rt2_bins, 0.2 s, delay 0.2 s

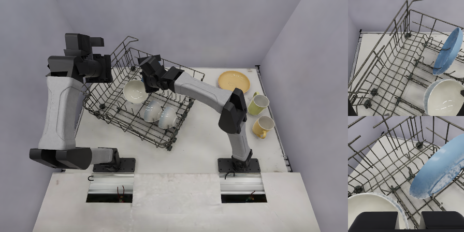R 322 142 207, 59 49 -64, 48 -85 -21, 2. L 276 296 322, 69 0 -72, 0 -100 0, 48. Camera -191 10 855, 49 0 -87, 0 -100 0

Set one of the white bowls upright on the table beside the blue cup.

0 132 106 136 125 129 129 255 128 126 126 127 130 127 2
